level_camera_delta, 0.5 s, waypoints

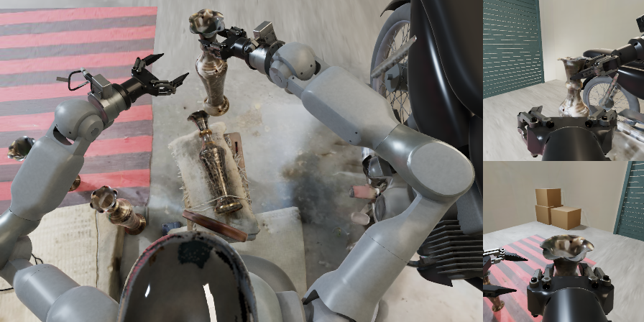R -80 682 663, -68 36 64, 68 0 73, 48. L -171 722 601, 64 21 74, 75 1 -66, 96. Camera 1472, 1 92 40, 100 -1 0

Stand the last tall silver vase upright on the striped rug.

R498491501502500501457 L518487501500502499501
